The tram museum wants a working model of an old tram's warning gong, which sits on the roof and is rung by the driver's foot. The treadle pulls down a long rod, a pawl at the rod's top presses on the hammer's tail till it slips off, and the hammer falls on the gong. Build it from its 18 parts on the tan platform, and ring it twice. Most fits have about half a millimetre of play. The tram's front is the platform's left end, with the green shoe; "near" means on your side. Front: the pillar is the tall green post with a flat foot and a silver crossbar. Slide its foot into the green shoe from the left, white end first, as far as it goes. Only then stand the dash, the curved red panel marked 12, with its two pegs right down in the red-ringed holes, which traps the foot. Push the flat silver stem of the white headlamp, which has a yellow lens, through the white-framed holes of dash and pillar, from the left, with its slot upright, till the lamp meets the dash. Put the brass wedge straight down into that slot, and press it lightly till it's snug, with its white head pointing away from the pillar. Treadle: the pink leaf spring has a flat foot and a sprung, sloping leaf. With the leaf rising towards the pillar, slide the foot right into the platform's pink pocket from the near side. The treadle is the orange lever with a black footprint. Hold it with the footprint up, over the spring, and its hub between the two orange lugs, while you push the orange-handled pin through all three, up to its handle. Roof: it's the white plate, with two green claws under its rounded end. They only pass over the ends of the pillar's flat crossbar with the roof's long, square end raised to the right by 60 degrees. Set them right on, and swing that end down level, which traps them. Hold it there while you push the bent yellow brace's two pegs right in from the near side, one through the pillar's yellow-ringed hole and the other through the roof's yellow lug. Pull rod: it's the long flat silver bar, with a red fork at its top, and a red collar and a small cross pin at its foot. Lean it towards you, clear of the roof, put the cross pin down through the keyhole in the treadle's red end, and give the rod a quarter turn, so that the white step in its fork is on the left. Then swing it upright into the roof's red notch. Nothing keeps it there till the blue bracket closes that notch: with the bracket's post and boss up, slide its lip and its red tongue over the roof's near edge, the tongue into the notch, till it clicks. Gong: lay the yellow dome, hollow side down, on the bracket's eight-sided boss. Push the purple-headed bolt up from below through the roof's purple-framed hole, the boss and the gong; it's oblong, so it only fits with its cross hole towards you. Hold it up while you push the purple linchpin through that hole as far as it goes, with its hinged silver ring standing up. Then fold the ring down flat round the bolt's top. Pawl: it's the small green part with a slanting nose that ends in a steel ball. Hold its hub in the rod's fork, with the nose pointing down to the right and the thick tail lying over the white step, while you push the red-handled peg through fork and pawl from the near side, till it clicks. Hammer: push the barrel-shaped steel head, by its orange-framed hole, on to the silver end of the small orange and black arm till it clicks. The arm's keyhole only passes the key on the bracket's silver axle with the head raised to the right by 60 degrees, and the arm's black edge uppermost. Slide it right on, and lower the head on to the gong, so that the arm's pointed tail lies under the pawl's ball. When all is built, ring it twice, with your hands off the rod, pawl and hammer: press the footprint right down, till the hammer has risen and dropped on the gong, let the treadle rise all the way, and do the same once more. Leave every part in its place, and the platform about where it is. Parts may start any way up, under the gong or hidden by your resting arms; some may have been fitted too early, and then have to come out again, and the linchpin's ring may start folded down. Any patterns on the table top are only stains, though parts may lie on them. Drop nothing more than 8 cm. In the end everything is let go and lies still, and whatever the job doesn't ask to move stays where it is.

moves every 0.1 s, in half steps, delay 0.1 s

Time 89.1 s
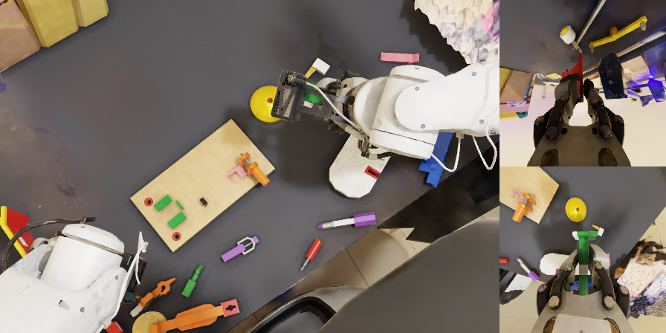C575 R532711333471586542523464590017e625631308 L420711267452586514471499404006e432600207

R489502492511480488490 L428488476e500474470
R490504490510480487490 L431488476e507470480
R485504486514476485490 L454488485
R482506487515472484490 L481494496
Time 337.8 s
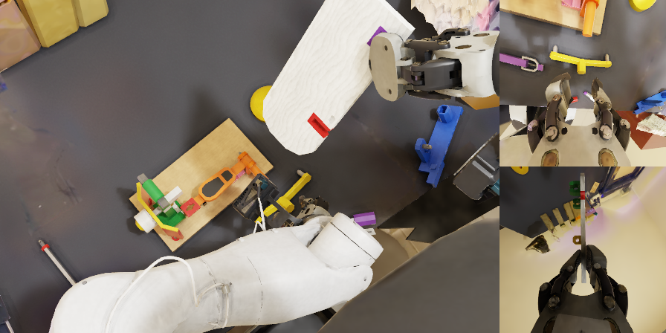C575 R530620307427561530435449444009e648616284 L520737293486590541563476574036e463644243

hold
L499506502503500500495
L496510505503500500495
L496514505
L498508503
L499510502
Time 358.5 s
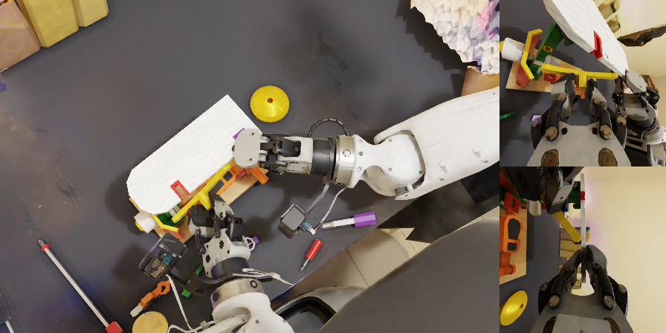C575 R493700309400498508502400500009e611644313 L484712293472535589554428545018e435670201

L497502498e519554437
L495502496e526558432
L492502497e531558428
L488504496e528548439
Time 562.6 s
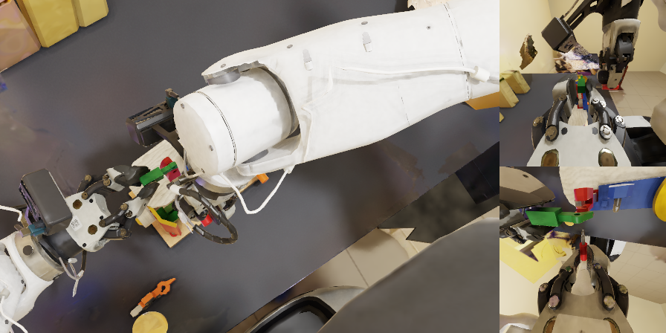C575 R484680280476596483580529553012e573593301 L470670292582487555556500417013e421627198

hold
hold
L496504505498492499490
L494508511494486498490
L498508503494490498490
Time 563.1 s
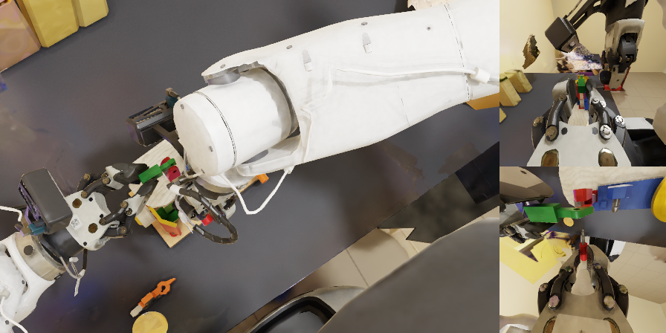C575 R484681280477596483580529553012e573593301 L469671293579487560560498420013e421626197

L500504497
hold
hold
hold
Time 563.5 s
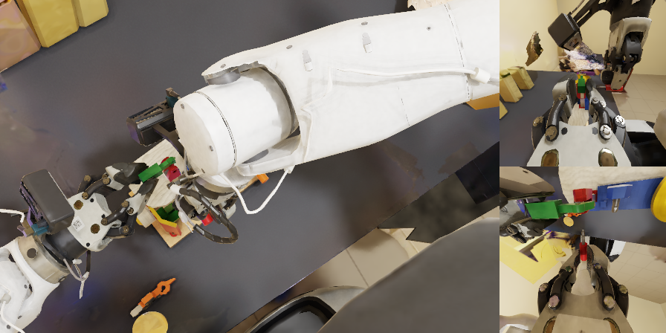C575 R484681280477596483580529553012e573593300 L469671293578487561561497421013e420627196

L500508497
L500512497500498500490
L501514498
L501514498
L500510500
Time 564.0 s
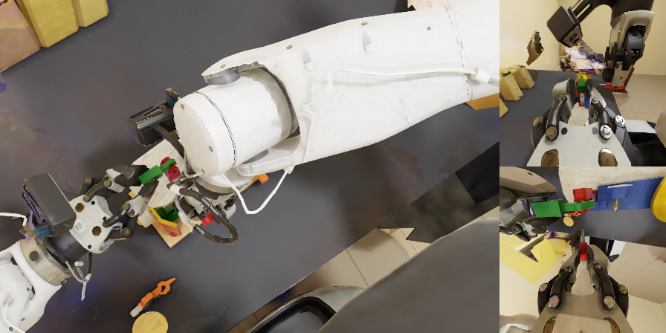C575 R484681280477596483580529553012e573593300 L469673293577487562562497422013e420627196

L500504500
hold
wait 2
L501506498
L500510497
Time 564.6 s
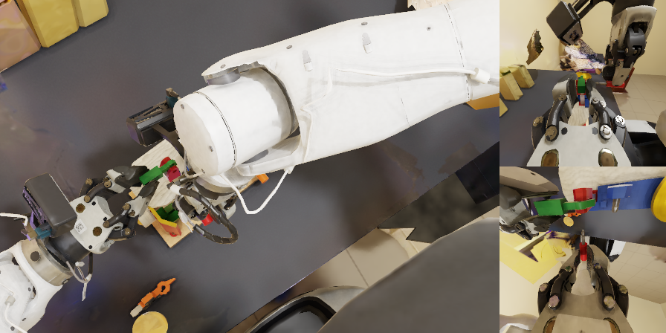C575 R484681280477596483580529553012e573593300 L469674293578487562562497422013e421628197

L498514499
L498514499
L498514499
L498514499
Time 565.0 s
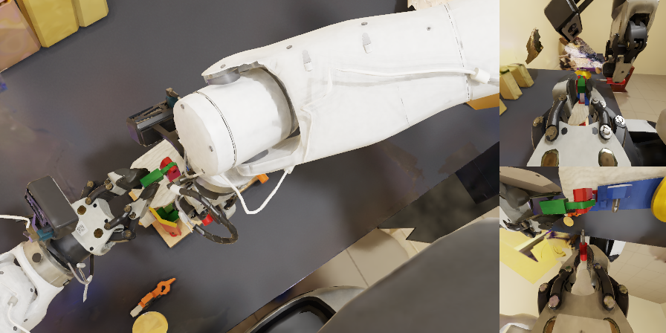C575 R484681280477596483580529553012e573593300 L469676293578487562562497422013e421629197

L500508500
L500504500
L500504500
L500504500
L500504500
L500504500
L500504500
hold
R498500506498496499490
R494500511497494498490
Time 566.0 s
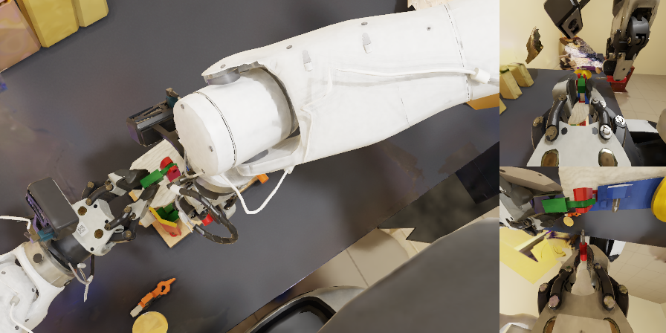C575 R484681280477596482579529554012e572592300 L469677293577487562562497422013e421630198

R492500517e483486482
R494502515498498499490e483482480
R496500519500496497490
R493500520
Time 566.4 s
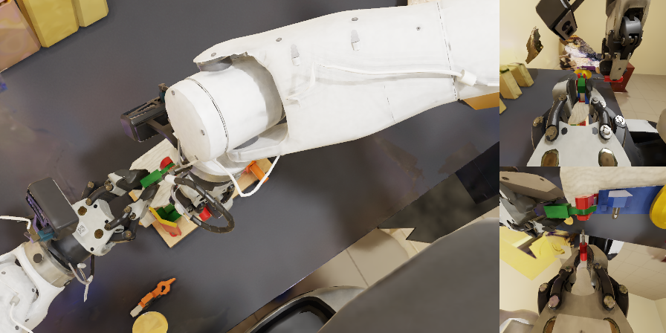C575 R483681282479596480578529556012e570591298 L469677293577487562562497422013e421630198

R493500512498498499490
R498502506
Re495494494
Re498494493
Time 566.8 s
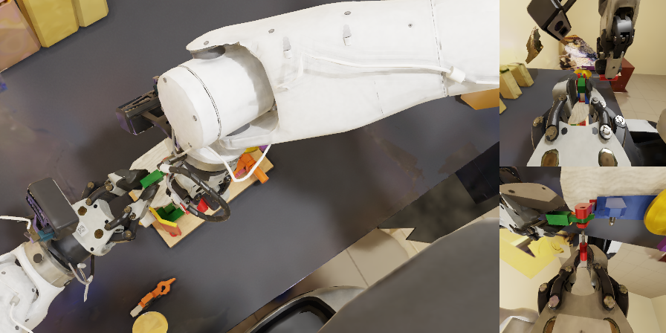C575 R483681284480596478577529557012e569591297 L469677293577487562562497422013e421630198

hold
hold
hold
hold
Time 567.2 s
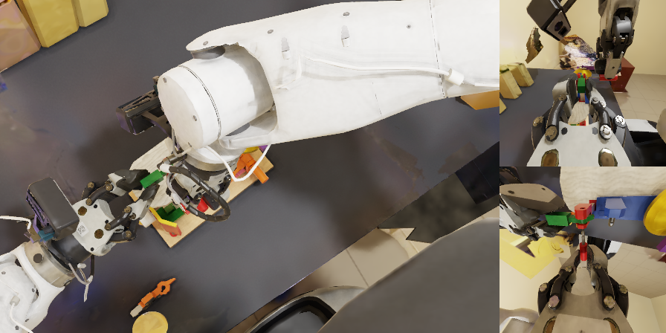C575 R483681284480596479577529557012e568590297 L469677293578487562562497422013e421630198

hold
R502502501500498500490
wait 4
R496500505
R493500510
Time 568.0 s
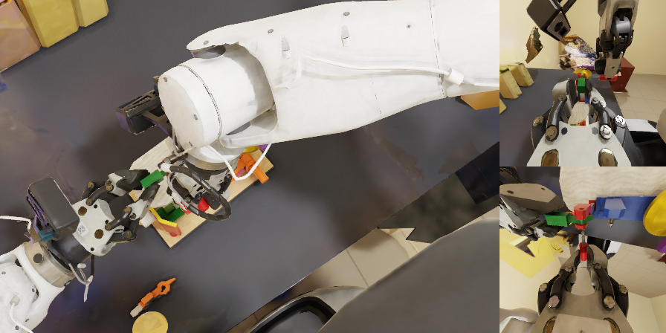C575 R483681284480596479577529557012e568590297 L469677293578487562562497422013e421630198

R494502508
R495504506
R492502507
R490502510
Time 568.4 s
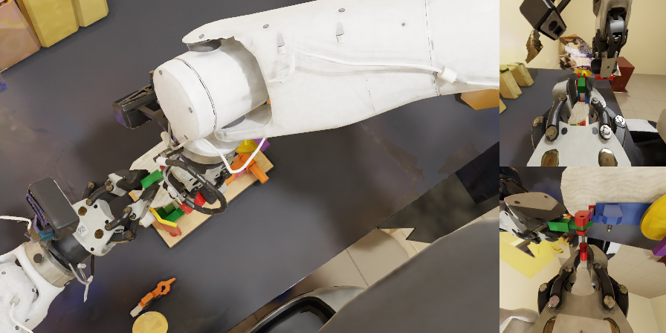C575 R481681286480596479577529557012e567591297 L469677293578487562562497422013e421630198

R492502511
R492502511
R492502511
R495502506
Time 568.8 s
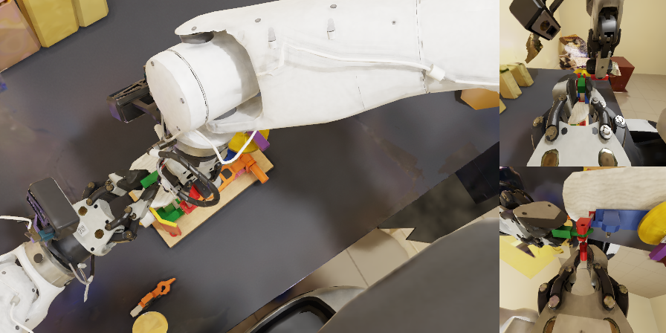C575 R479681288480596479577529557012e565592297 L469677293578487562562497422013e421630198

R495502506
R493502510
R490502513
R490502513
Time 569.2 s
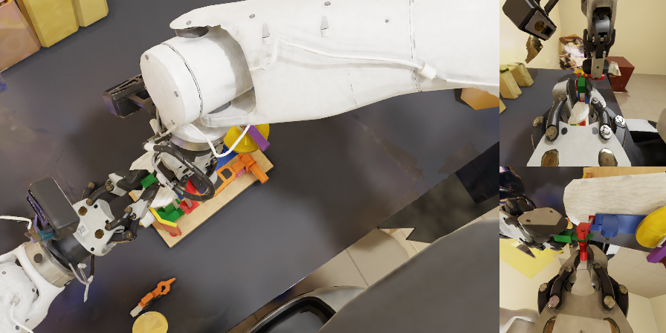C575 R478681290480596479577529557012e564593297 L469677293578487562562497422013e421630198

R495502506
R498502506
R498502506
R498502506
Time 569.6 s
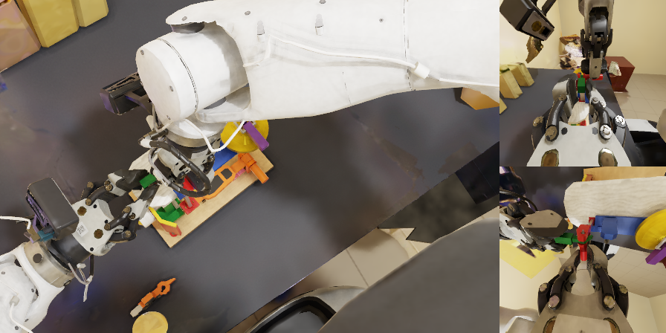C575 R478681290481596478577529557012e563593297 L469677293577487562562497422013e421630198

R498502506
R498502506
R498502506
R498502506
R498502506
R498502506502500501515
R498502506502500501515
R499502504502500501512
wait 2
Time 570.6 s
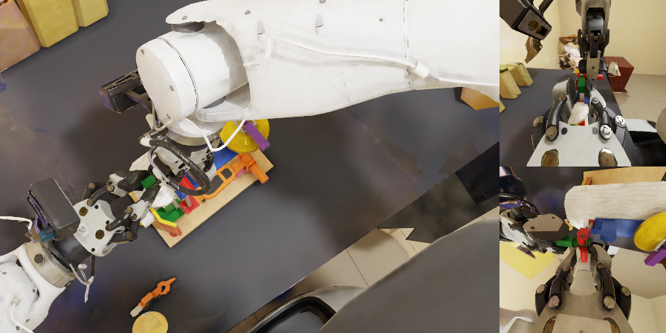C575 R477681291480596479577529557025e563593297 L469677293578487562562497421013e421630198

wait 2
R504480505
R508458509
R508442516
R508440516
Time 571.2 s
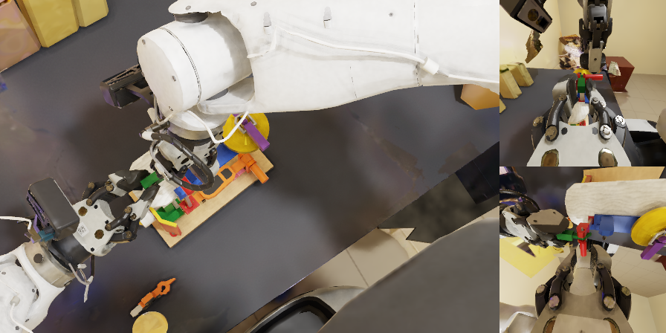C575 R479675292481596478576529558025e565591296 L469677293578487562562497422013e421630198

R504464511
R501486506
hold
hold
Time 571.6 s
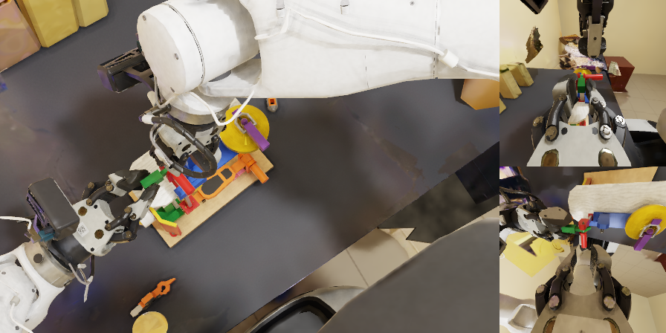C575 R479671293480596478576529558025e567589295 L469677293578487562562497422013e421630198

L500500500500500500514
L500500500500500500513
L500500500500500500510
hold
hold
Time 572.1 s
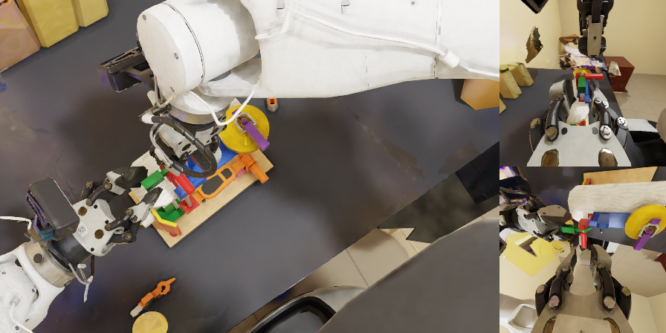C575 R479670293480596479577529558025e567589295 L469677293578487562562497422024e421630198

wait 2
L487502488
L476504479
L468504479
L481502488
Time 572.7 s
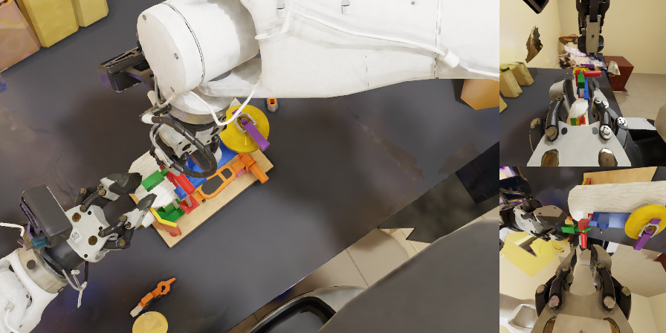C575 R479670293480596479577529558025e567589295 L466678290578487561562497421024e420630196

L484502491
L486502489
L483504490
L486502489
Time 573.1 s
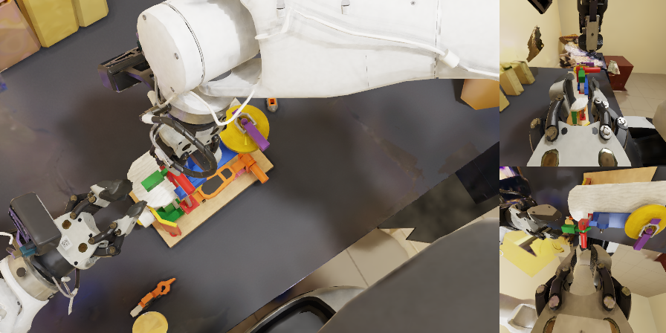C575 R479670293480596479577529558025e567589295 L463678288578487562562497421024e420630194

L486502489
L486502489
L487502490
L492500494e496508485
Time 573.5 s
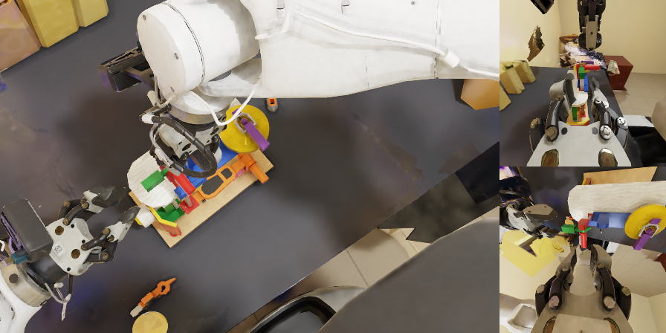C575 R479670293480596479577529558025e567589295 L461679286578487562562497421024e420630193

L494500498e497506488
L497496500
hold
hold
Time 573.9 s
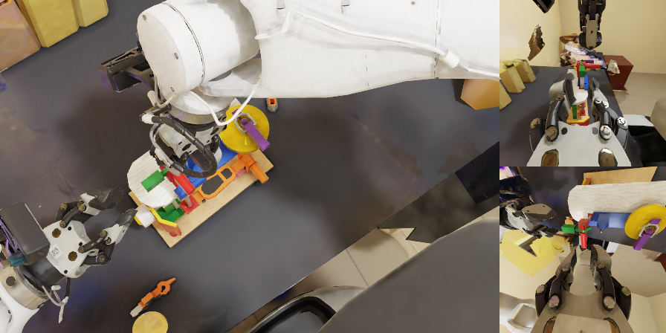C575 R479670293480596479577529558025e569588295 L460679286578487562562497422024e419631191

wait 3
R524506518506500502500 L506500499494492495500
R547514538515500504500 L513500500490486490500
R557516548518500503500 L519500494488484486500
R538510529510498503500 L514502495492490491500
R538512529510498503500 L510504493492490491500
